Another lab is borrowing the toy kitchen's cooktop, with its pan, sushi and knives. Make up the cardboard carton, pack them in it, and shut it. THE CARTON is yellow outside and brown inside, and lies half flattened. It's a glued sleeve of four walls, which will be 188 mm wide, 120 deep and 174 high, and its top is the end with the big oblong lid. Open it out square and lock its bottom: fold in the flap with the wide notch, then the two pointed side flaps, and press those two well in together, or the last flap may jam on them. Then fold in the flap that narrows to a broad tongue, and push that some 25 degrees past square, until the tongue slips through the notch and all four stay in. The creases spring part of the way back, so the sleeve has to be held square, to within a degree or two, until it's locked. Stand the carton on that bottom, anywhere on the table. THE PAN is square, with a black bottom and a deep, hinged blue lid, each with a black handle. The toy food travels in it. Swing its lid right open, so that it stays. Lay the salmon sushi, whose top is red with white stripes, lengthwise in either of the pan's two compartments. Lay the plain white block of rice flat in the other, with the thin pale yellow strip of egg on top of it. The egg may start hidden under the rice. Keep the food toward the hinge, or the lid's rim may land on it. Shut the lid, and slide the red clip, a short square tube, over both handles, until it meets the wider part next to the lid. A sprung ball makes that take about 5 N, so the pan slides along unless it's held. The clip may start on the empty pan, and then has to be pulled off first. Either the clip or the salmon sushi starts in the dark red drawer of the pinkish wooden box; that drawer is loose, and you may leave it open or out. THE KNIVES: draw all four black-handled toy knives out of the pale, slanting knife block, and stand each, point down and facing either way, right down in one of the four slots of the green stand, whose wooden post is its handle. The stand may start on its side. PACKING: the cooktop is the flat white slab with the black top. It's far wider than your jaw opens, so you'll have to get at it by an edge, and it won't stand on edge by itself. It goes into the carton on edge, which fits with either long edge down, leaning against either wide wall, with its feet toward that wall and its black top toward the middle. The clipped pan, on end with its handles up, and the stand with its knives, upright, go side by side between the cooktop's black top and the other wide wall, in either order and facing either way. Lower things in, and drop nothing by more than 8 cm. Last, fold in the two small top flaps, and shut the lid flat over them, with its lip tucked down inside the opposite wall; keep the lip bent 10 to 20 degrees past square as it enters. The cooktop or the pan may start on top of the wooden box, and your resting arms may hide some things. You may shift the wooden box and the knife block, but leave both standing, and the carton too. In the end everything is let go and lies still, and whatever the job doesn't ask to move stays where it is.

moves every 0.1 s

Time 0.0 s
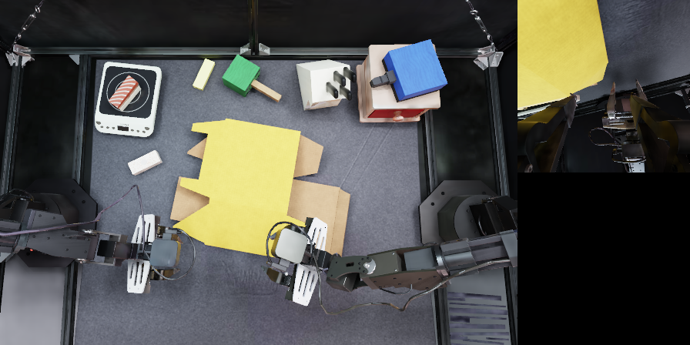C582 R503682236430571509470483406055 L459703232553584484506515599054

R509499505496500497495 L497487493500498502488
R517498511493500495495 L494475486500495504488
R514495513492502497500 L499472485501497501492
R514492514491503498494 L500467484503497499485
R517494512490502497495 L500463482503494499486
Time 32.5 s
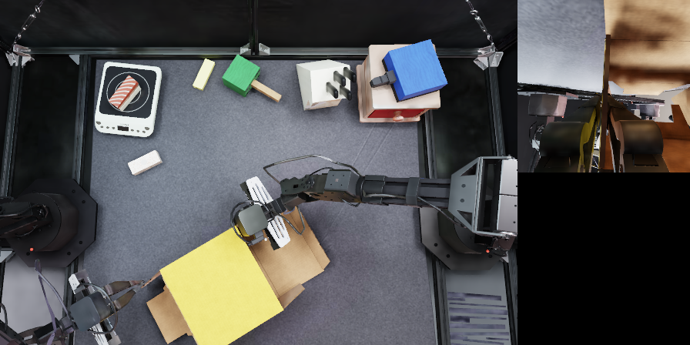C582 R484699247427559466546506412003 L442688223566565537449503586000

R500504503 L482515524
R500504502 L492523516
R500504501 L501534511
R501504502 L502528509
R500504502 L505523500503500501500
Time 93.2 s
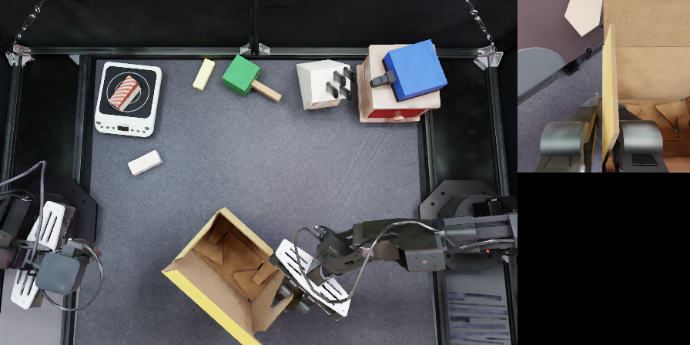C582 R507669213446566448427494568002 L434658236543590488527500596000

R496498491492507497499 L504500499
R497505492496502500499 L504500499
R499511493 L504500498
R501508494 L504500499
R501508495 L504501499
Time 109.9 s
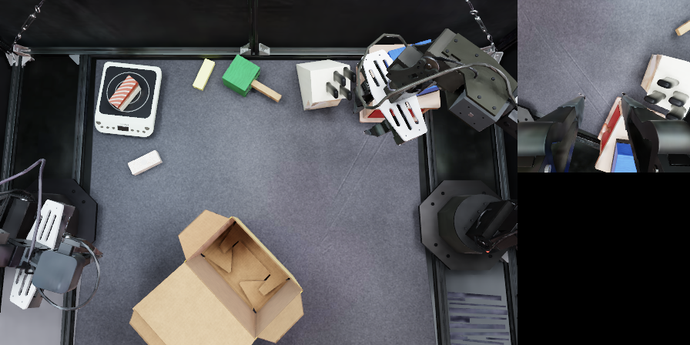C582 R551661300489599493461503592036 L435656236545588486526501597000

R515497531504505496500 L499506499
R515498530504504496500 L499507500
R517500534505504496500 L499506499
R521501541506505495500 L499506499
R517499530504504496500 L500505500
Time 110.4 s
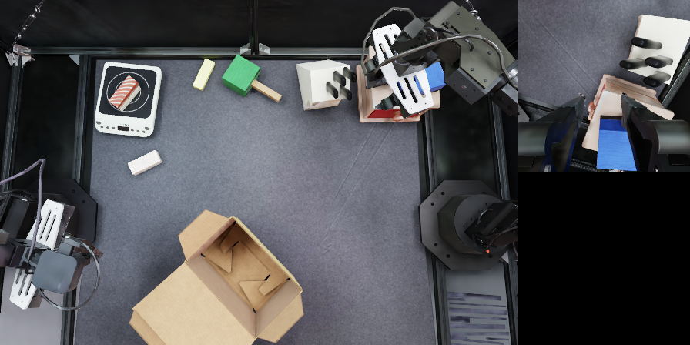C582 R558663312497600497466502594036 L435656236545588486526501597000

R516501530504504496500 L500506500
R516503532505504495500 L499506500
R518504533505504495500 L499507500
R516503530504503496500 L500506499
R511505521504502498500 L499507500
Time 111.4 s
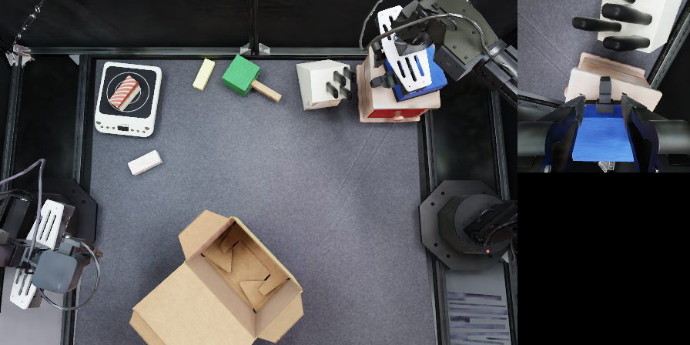C582 R565671325504600502470500595036 L435656236545588486526501597000

R507507505501502498500 L500506500
R507507505 L500506500
R506506505 L499506500
R505503504 L499506500
R505500503 L499506499
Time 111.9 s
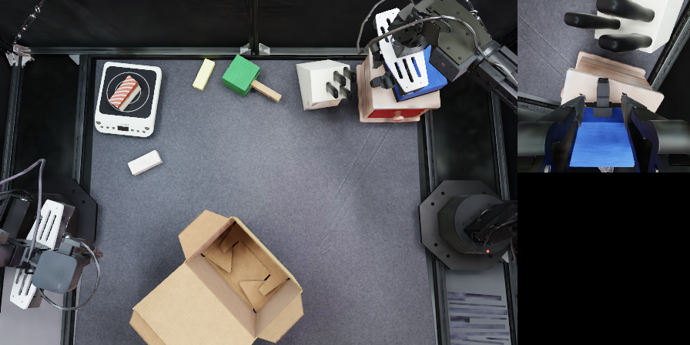C582 R565674326505600502469500595036 L435656236545588486526501597000

R505499503 L499507500
R505497504 L500505500
R506497504 L499506500
R505498503 L499506499
R505498503 L499506500
R505498503 L500506500
R504498502 L500506500
R502498501 L500506499
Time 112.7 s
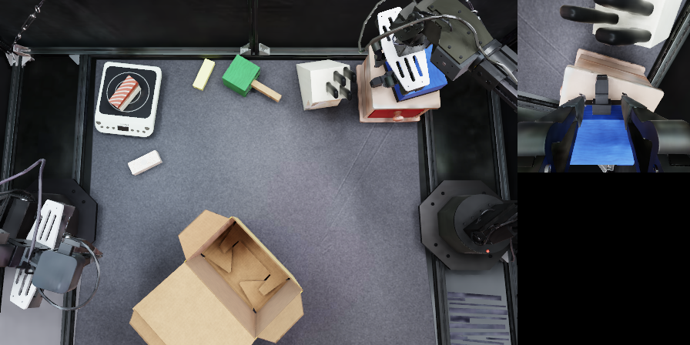C582 R566674327506600502470500595036 L435656236545588486526501597000

R501498501 L500505500
L500506499
L499505499
L499506500
L500506500
L499506499
L499506499
L499506499
L500506500
L500506500
L500506500
L500506499
L500506500
L499506500
L499506499
R501508500 L500506500
R501515500 L499506500
R501520499 L499506500
R502523498 L500506500
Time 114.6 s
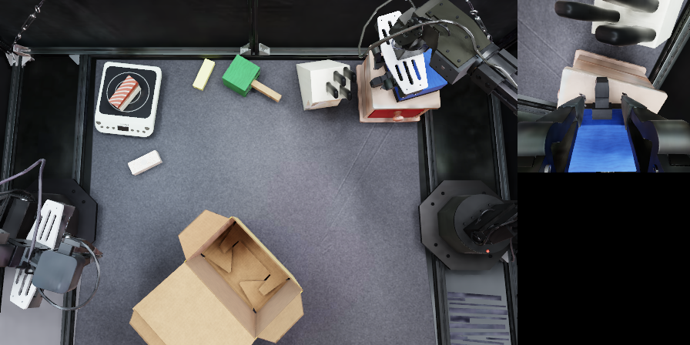C582 R567678327506600503471498596036 L435656236545588486526501597000

R502524499 L499505500
R502527499 L499506500
R502519500 L499505499
R502512499 L500506500
R501507500498500499464 L500505499
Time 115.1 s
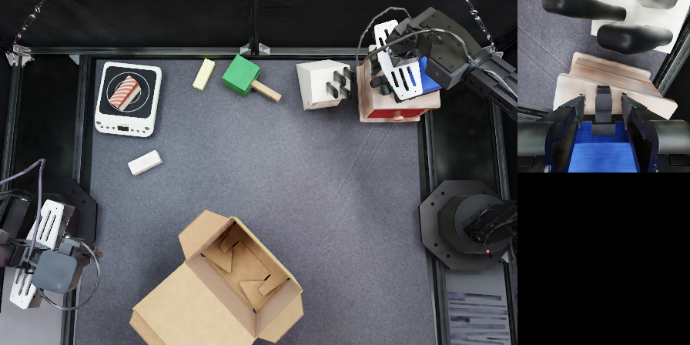C582 R567684327505600504471498596030 L435656236545588487526501597000

R501506499498499499464 L500506500
R501506499498499499478 L500506500
R500505499499499499485 L499507499
R501506499498500499485 L500505499
R500505500499499499485 L500506499
R500505500 L500506500
R501506499 L500506500
R500491499 L500506499
R500476500 L499507500
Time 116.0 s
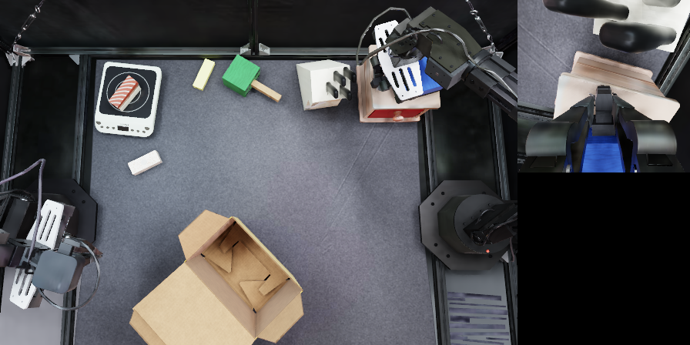C582 R568683326506600502471500596016 L435656236545588487526501597000

R498464500499495499490 L500506499
R495456502501490500490 L499505499
R492460500501484500490 L500505499
R488463498502479501490 L500506500
R480466496502477501490 L500506500
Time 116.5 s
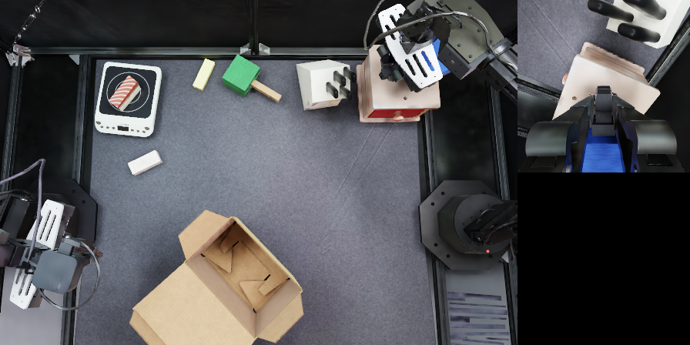C582 R567668325507600502454501589016 L435656236545588487526501597000

R472466494501476501490 L499505499
R465469492501476501490 L499506500
R461474492501476501490 L500506499
R471486496500483501490 L500506500
R469491498500483501490 L500505500
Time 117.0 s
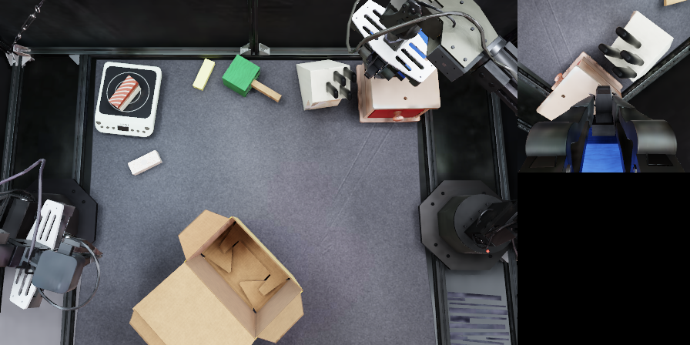C582 R555658322505600505429500570016 L435656236545588487526501597000

R464493499500481500490 L499505499
R455495497500477501490 L500506499
R451497494500475500490 L500505500
R452500494501475500490 L500506500
R452502493501476500490 L500505500
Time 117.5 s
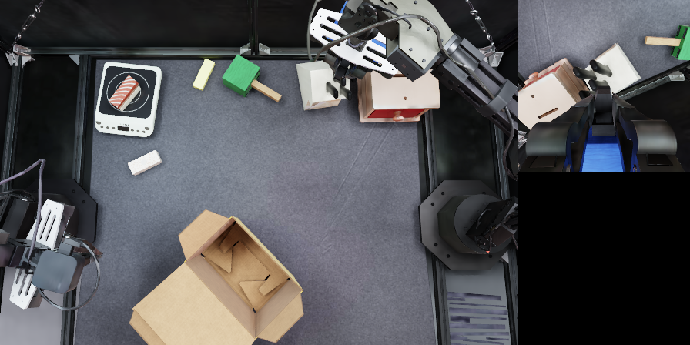C582 R538657321503600506410501544016 L435656236545588487526501597000

R467501495501484501490 L499506499
R468504493500484501490 L500505500
R465506492501482501490 L499506499
R471506492500485501490 L499505500
R469509487501483501490 L499506500
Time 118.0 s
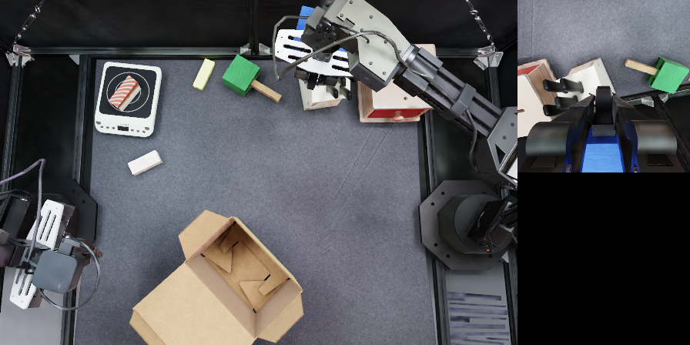C582 R526660318502600506402501522016 L435656236545588487526501597000

R467512485501481502490 L499506499
R472511488501485502490 L500506500
R471513484501484502490 L500505500
R469516482501481502490 L499506500
R474513486501484502490 L500506499
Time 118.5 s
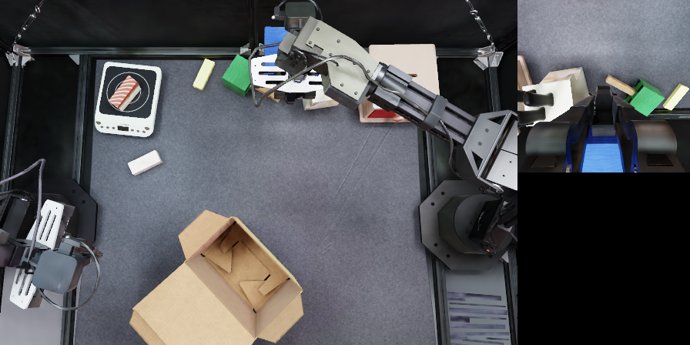C582 R515666312500600507400500498016 L435656236545588487526501597000

R473516481501483502490 L500507499
R472519480501481502490 L499506500
R477518481500484501490 L499506499
R477521478500483500490 L499506500
R476523477500481500490 L500505500
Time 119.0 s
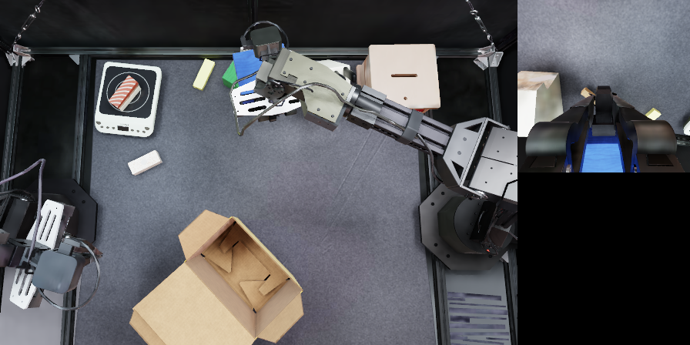C582 R506674306497600507403499475016 L435656236545588487526501597000

R479520480500484500490 L500506500
R478521477500483500490 L500506500
R477523476500481501490 L500505500
R480519479500484501490 L499506500
R480522476500483500490 L500506500
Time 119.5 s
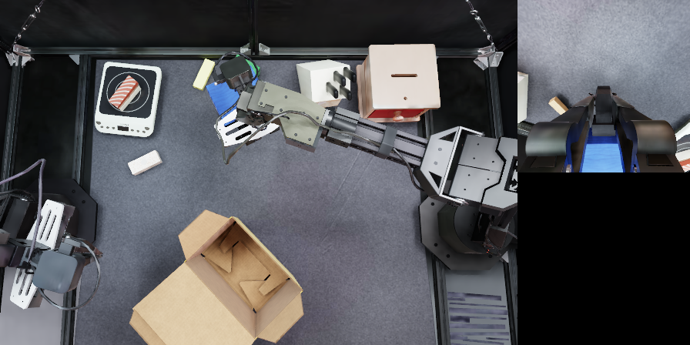C582 R498683298496600507412499453016 L435657236545588487526501597000

R478523475500481501490 L500505499
R482519479500485501490 L500504499
R481520478500483501490 L500504500
R479525476500479500490 L499505499
R479529477500477501490 L499504499
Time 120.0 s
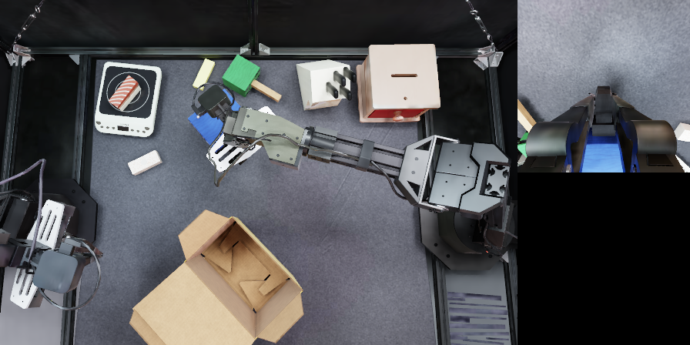C582 R492694291496600506427501432016 L435657236545588487526501597000

R480528478500476502490 L500504500
R484516485500484503490 L500504500
R491518490499491501490 L500505500
R494519493499495501490 L500504500
R496521495500496501490 L500504499
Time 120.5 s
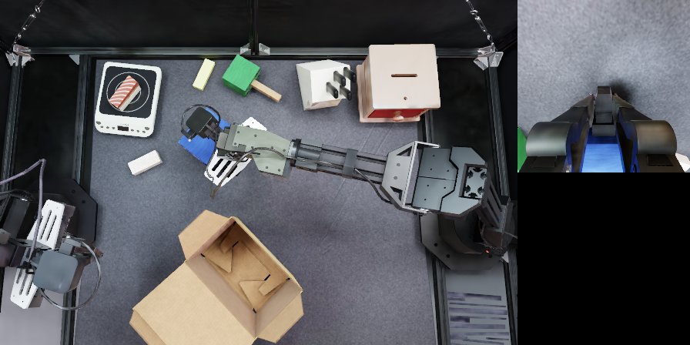C582 R488703287494600504439500420016 L435657236545588487526501597000

R496514494 L500504500
R495511494 L500504499
R497510495 L500504500
R497511493 L500504500
R497510495 L500504500
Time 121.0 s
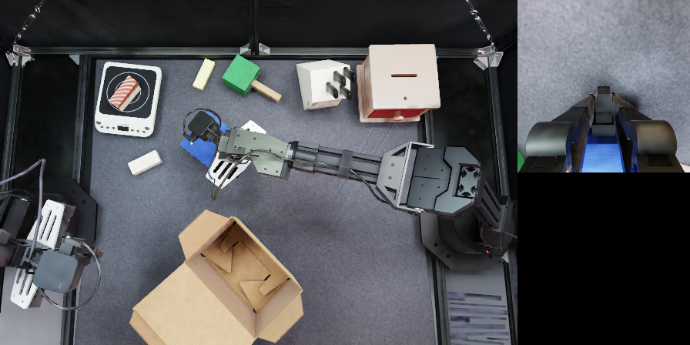C582 R487709287493600504440500420016 L435657236545588487526501597000

R496508495 L500503500
R497508494 L500504499
R497509494 L499504500
R497507494 L500504500
R497504495 L500503499
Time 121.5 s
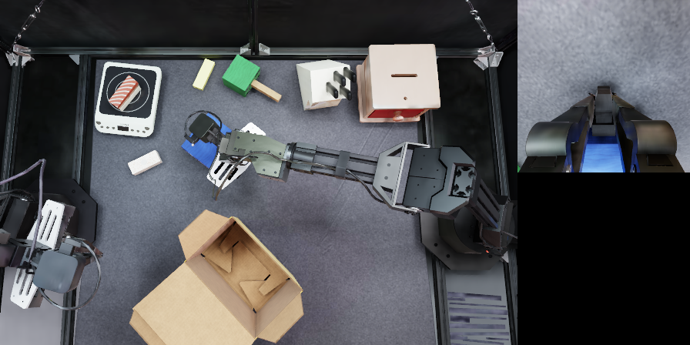C582 R487712287493600504440500420016 L435657236545588487526501597000

R497501494 L500504500
R496501493 L500503499
R498502494 L500504500
R497501494 L500504500
R497500493 L500503500
R497501494 L500503500
R497501493 L500504500
R497501494 L500504499
R496501494 L500504500
R497501494 L500505500
R497501493 L499504499
R497501494 L499505499
R497501494 L500503500
R497501495 L500504500
R497500494 L500503500
R498501493
R498501494 L500502500
R497501494 L501502500
R497500494 L501502500
R496501494
R497501495
R497501495 L500502500
R498502494 L500502499
R497501494 L500502500
R497502495
R497501494
R498501493
R497500494500498500519
R498501493499498500519
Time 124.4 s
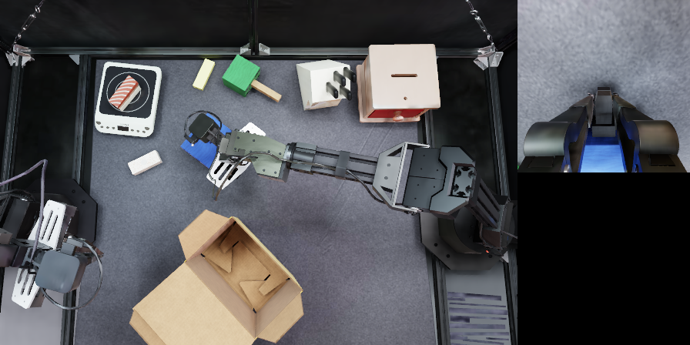C582 R487712287493600505440500420024 L435658236544589487526502597000

R498501495500498500516
R497499495
R496499494
R497500495
R497499495
R498486494
R499472494
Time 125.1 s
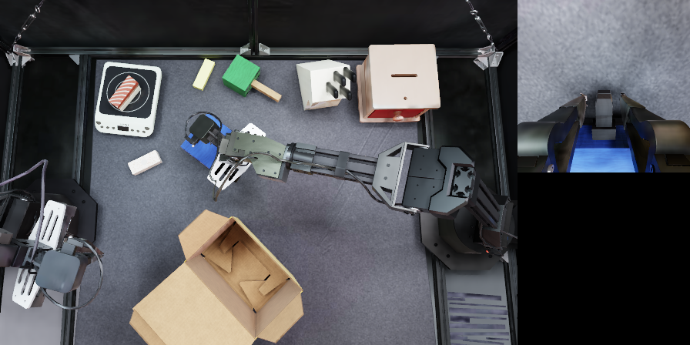C582 R488712287495600504440501420033 L435658236544589487526502597000

R498459493
R494444496501499504500
R493441494501498505500
R494455496501499505500
R495455497501498506500
